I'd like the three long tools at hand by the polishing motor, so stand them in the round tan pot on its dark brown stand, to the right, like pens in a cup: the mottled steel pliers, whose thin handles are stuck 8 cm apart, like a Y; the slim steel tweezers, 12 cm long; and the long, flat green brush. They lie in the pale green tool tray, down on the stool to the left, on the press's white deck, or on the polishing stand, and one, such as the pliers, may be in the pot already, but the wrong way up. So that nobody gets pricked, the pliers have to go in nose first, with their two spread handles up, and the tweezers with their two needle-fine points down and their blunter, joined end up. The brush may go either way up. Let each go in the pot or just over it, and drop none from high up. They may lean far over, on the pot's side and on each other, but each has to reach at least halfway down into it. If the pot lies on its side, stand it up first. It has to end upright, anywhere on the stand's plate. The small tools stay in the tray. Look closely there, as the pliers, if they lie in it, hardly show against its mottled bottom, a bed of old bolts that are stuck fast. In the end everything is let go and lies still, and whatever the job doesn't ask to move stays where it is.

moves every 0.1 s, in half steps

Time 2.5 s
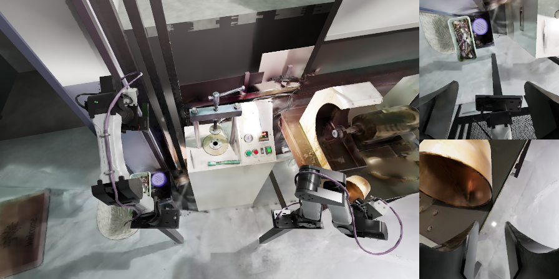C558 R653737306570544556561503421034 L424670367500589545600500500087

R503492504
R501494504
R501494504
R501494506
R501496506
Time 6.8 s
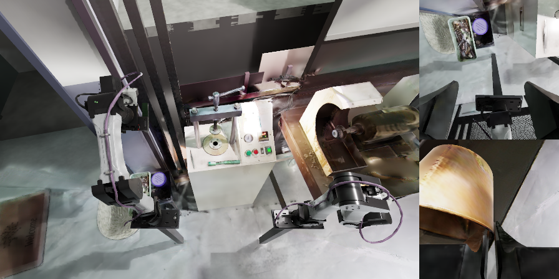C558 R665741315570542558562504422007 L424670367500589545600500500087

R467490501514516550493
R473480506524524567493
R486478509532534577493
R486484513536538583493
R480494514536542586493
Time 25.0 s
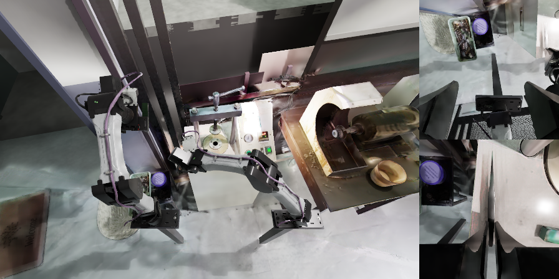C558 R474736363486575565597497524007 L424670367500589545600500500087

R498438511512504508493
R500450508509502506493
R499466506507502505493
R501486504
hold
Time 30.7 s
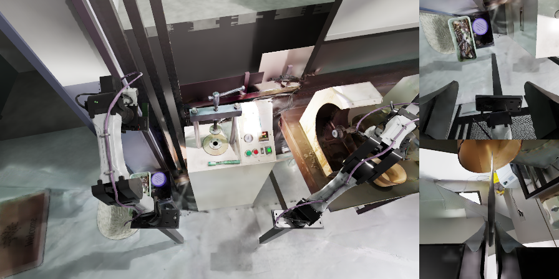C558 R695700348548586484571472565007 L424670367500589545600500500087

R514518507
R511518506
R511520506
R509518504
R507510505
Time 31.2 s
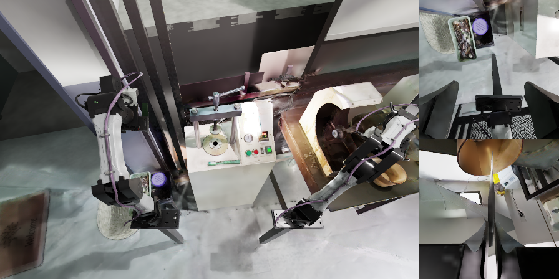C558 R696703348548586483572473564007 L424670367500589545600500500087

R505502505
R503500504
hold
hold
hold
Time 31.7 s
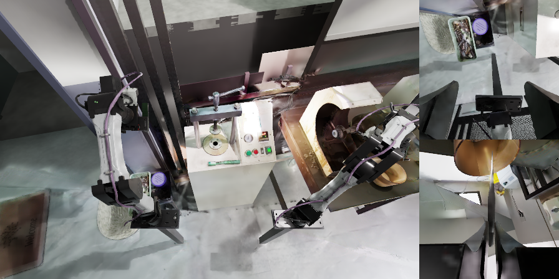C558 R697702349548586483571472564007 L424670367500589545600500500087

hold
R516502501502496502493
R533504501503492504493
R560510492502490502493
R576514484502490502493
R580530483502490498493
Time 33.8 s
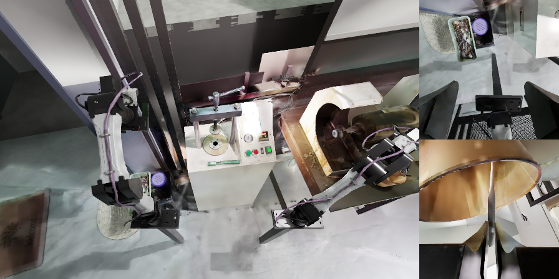C558 R715728341550585484572469562007 L424670367500589545600500500087

R484522499495496507493
R486518501495496507493
R486514503497496505493
R488512502497496505493
R491508504497496505493
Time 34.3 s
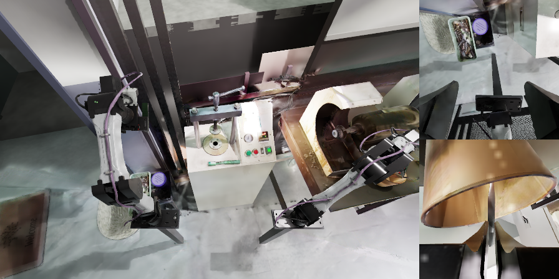C558 R713730340548586483573472563007 L424670367500589545600500500087

R497500505
R499498504
hold
hold
hold
R500498500500500500524
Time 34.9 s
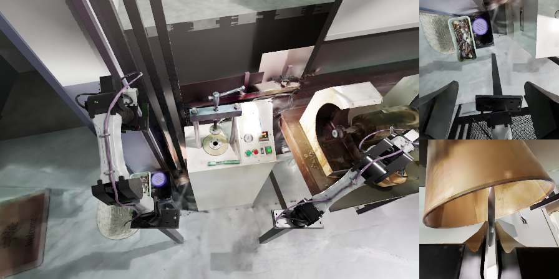C558 R713730341548586483572472563009 L424670367500589545600500500087

R500498500500500500524
R500498500500500500519
hold
hold
hold
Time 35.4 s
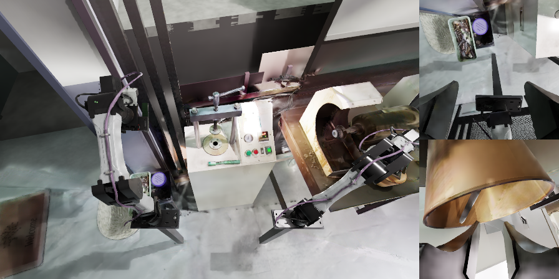C558 R713730341548586483572472564030 L424670367500589545600500500087

hold
R485486499501500504500
R469474498500502510500
R441448500502494518500
R420418500503486522500
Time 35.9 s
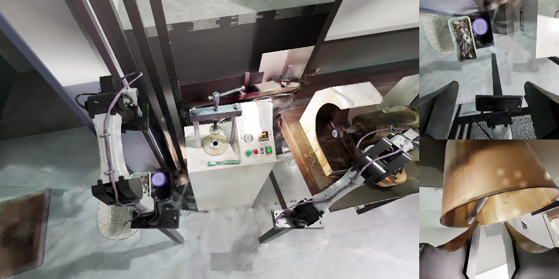C558 R708730342542589483572479566030 L424670367500589545600500500087

R385420487515478532500
R356436475523470540500
R330474468523470544500
R323504473521474543500
R326516487518482535500
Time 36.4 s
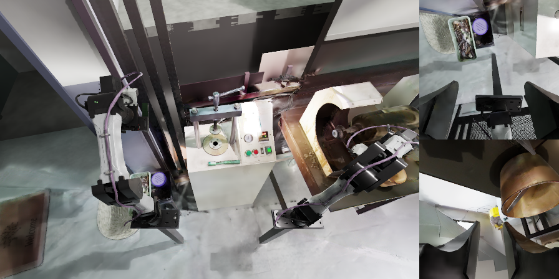C558 R682722338524597498565485574030 L424670367500589545600500500087

R328514499518488529500
R336504516513488516500
R342498518509492506500
R344498518507494496500
R346500518507498492500
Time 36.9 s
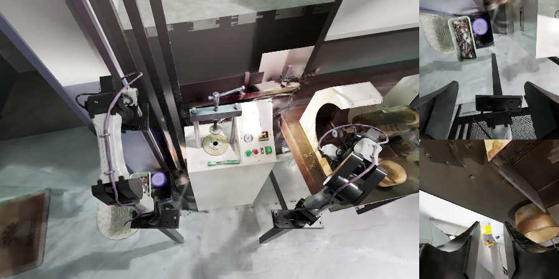C558 R652724342515599505555487583030 L424670367500589545600500500087

R348498517509500486500
R359496517514502481500
R360492517520502479500
R363488518527502480500
R364484522532500487500
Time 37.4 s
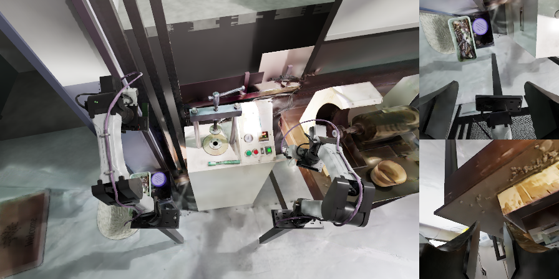C558 R614724350520597516535478591030 L424670367500589545600500500087

R364482522536498495500
R361480519530496508500
R357478518524492519500
R355470522515492525500
R351460529512490530500
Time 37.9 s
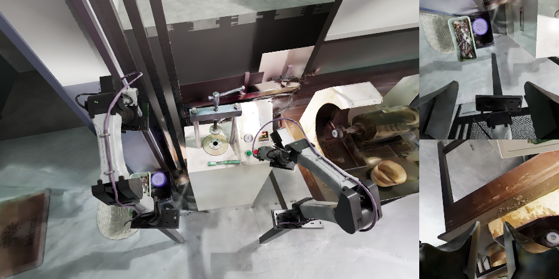C558 R585721354511595530520468593030 L424670367500589545600500500087

R346460528503488532500
R344466518497486533500
R344470514491484535500
R340474509487482533500
R336480507483480536500
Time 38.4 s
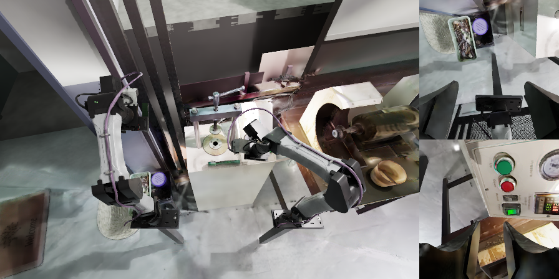C558 R548713362486595529508471596030 L424670367500589545600500500087

R330484507483478536500
R344494506482480532500
R358502503484480530500
R387512505489484525500
R406516509493488524500
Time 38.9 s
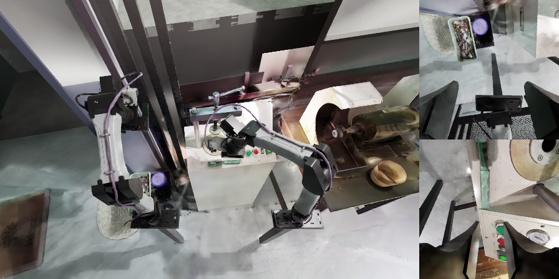C558 R523715363471594516496482598030 L424670367500589545600500500087

R442518508497496515500
R469518508500500508500
R483506508502502508500
R487500507502504508500
R487498507502504508500
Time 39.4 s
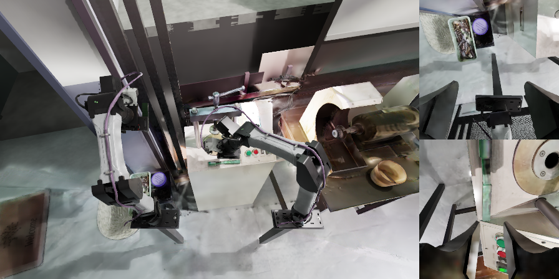C558 R518719364469594513494484599030 L424670367500589545600500500087

R489498506502504508500
R489498506502504508500
R489500506502504508500
R491500504499504506500
R494502501
hold
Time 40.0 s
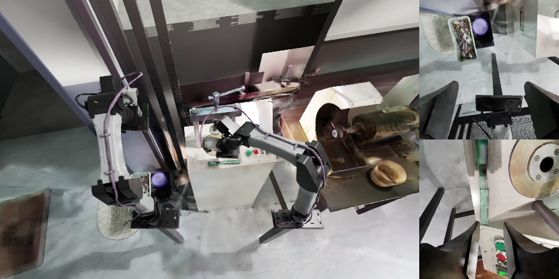C558 R517718364466593514495483598030 L424670367500589545600500500087

hold
R504504499
R504504499
R504504499
R504502497
R504502497
R502502498
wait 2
R503512505505498503500
R502522512508496507500
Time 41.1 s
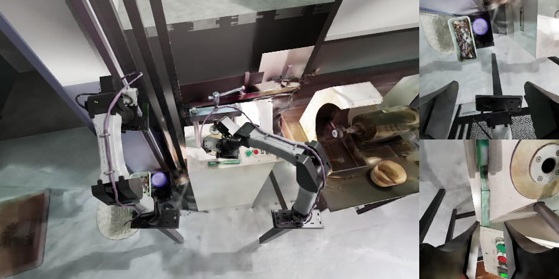C558 R517720364466593513496484599030 L424670367500589545600500500087

R511540512508496509500
R512542518511496512500
R511540522513498512500
R505532523515496511500
R495520526515496511500
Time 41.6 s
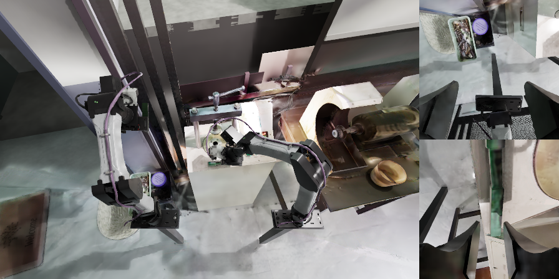C558 R523735363467594512497486599030 L424670367500589545600500500087

R493516524512496510500
R490512522510498508500
R492514520507498505500
R498514511504498501500
R507516503500498498500
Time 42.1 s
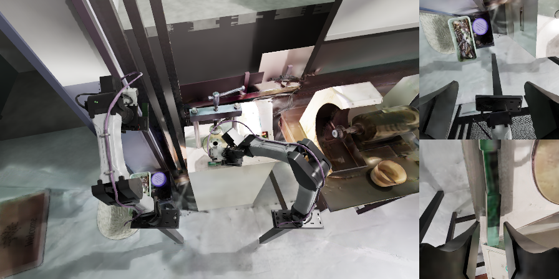C558 R523739364465593514498484599030 L424670367500589545600500500087

R507508503
R503504505
R501500506
R501500506
R501500506
R501500506
R499500504
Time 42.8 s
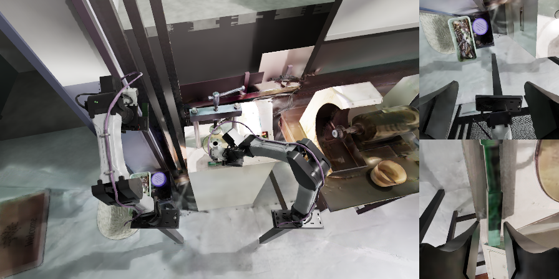C558 R524739364466593514498484599030 L424670367500589545600500500087

hold
hold
hold
hold
hold
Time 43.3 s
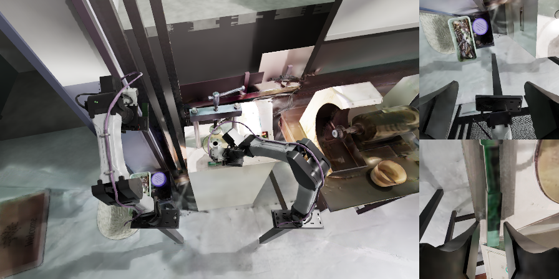C558 R523740364466593514497484599030 L424670367500589545600500500087

hold
R500500502
R499502504
R499502504500500500469
R501502504500500500469
R499498504502500500483
R501498504502500500483
R501498504502500500483
R508482490495504497490 L496512509504508501500
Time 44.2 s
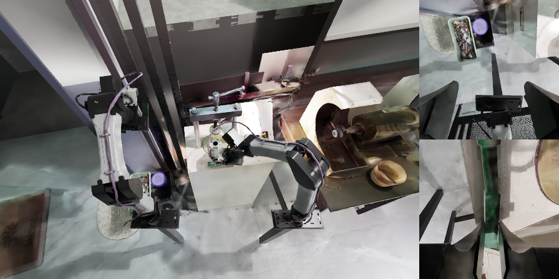C558 R523740365466593514496484599017 L424670367500589545600500500087

R516466476489506494490 L490526520509514502500
R534432466484524501490 L479560519506516501500
R549398461479542508490 L470580514508514500500
R575370456478572521490 L461604508504506497500
R596360451475594528490 L455616509499500496500
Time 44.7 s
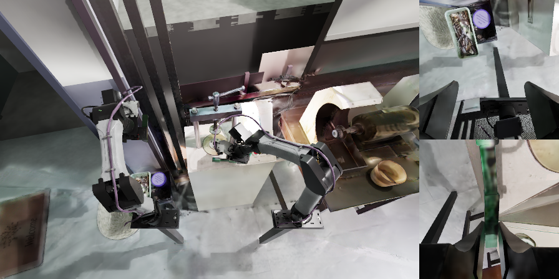C558 R529731362465593513511490599017 L419685366502592539600499498087

R608382439470604531490 L446628507492486491494
R613414423463604530490 L444634504488474490494
R606442421457602529490 L441642500481468490488
R599452424457602531490 L440650498477466488491
R589456435460602533490 L438652497477462488487
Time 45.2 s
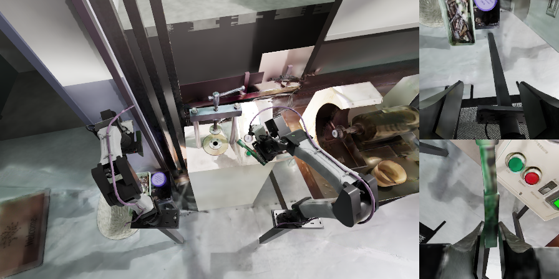C558 R553711355459586529573513567017 L407717361504597522598492516072

R581460438462602532490 L436652495478460490492
R575466446462600532490 L434652495480464494488
R569470451462600534490 L434652497483468497492
R569474459462600534490 L432654498488478502487
R566474466462598534490 L431654500493488506491
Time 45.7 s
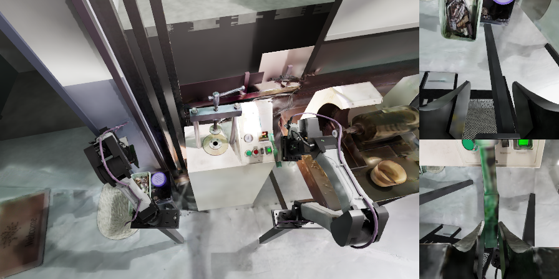C558 R571705351466585541593536505017 L395748359507599509593490537052

R568472472462598534490 L433654502500494508487
R569466478467596536490 L433654504504500511492
R573454489471596537490 L434654506509508514487
R575448497473596536490 L434654508512514518492
R580450500474596540490 L436656507514520520495
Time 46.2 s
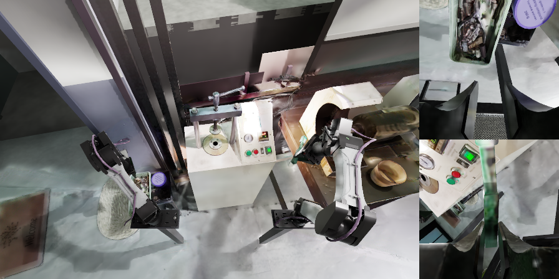C558 R590700352478587545567547442017 L384779360502599511593494537034

R584454499474596542490 L440654506517524523500
R589454498479596547490 L449642502515524521500
R594452499482596549490 L457628501514522520500
R600452498487594554490 L467602501511518516500
R606452498491594555490 L472586504509514514500
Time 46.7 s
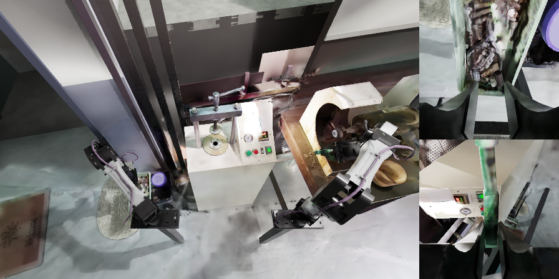C558 R616694354486587547505548413017 L380805357497599515596499527034

R613454495498594560490 L485560499506508507500
R617456492502592561490 L498544492500502500500
R624458489509590563490 L503528487
R630460487515590564490 L502518489
R637464482523586563490 L502514489
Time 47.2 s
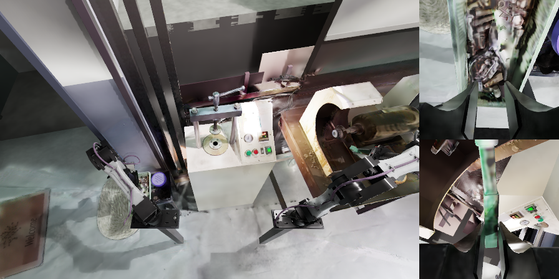C558 R649691350491581558440542432017 L379811357496598517597500525034

R643464479529584561490 L502512489
R644468474535580562490 L503512487
R645470472542578563490 L503512487
R631476473543568559490 L504512489
R617478476541558551490 L503508493
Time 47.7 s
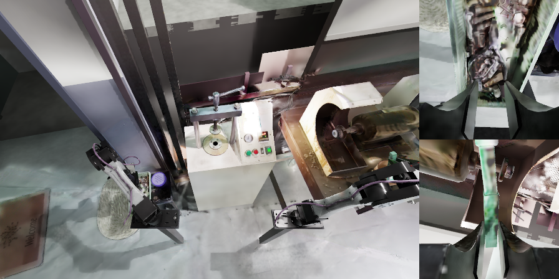C558 R680693341499567574405522479017 L379812356496599516597499526034

R593476485537544541490
R575474488536536533490
R548480494524524526490
R527486494514514520490
R512484500511508512490
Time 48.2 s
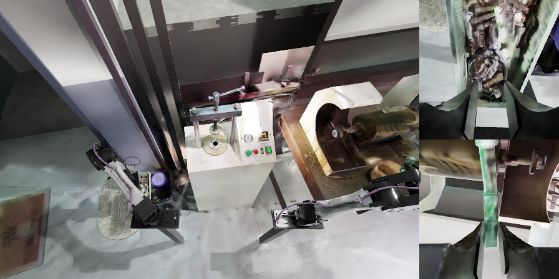C558 R692695338504558581400509498017 L379813356496599516597499525034

R504480501508504509490
R499478504508504509490
R499478504508504509490
R497480505508504509490
R497480505508504509490
R496482503506502507490
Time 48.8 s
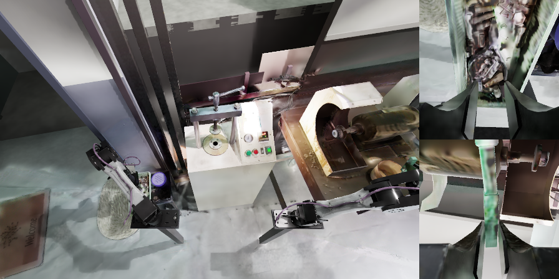C558 R693694338504556583400508499017 L379813356496599516597499525034

R496484503503502505490
R496490501503500505490
R492498502502500508490
R494500499
R496504499
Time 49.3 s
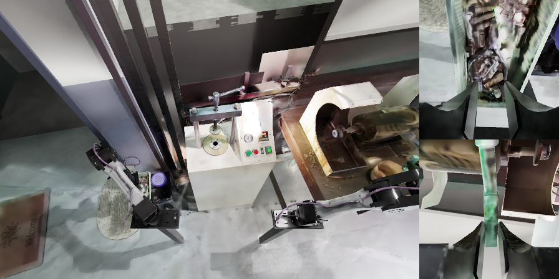C558 R693692338503555584400506500017 L379813356496599516597499525034

hold
R500504500
hold
hold
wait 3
R515504513498504500490 L501512506498498498500
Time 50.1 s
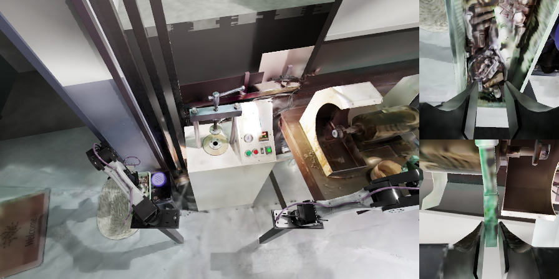C558 R693692338503555584400505500017 L379813356496599516597500525034

R532508526496508503490 L502526512495498497500
R547514549497508505490 L499548527498498498500
R558518572498508500490 L506566529498500498500
R553534579 L512570526
R548544576499502494490 L513568522498502498500
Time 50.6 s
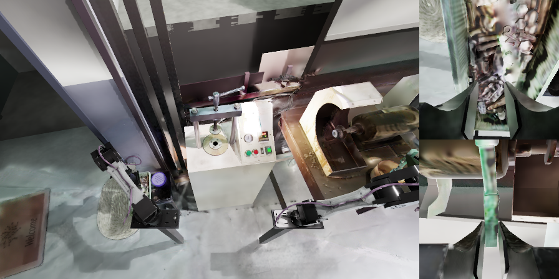C558 R698695348501554584400498503017 L376824362495598518597501523034

R540564547500500488490 L509556512
R530582524499500484490 L509548504
R518588508499500486490 L510536500
R511588504498500488490 L512530500
R509576504498500488490 L514520497
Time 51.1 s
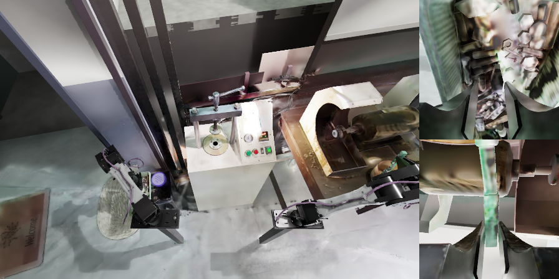C558 R700709352501554584400498502017 L377832362496599517597500523034

R507568505498500490490 L512516500498498498500
R507554505498500490490 L511510502
R507548505498500490490 L507506505
R501540504497500495490 L510506500
R496534503496500499490 L512506500
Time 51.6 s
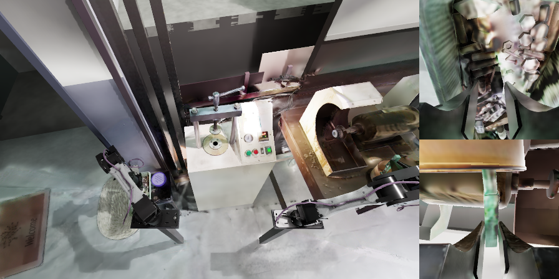C558 R700717352501554584400499502017 L377833362496599517597500523034

R496524503 L512506500
R496522503 L512506500
R498520502 L512506500
R498520502 L512506500
R498520502 L512506500
R499520504 L512506500
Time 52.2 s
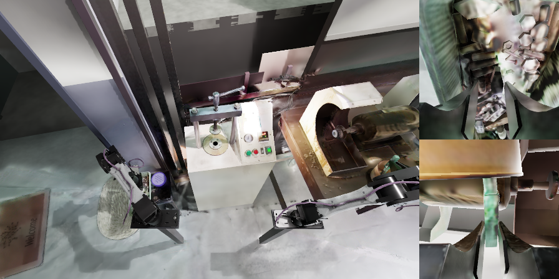C558 R700718352501554584400498502017 L377833362496599516597500523034

R501516504 L512506500
R503510504 L512506500
R503506504 L512506500
R500504502 L512506500
L512506500
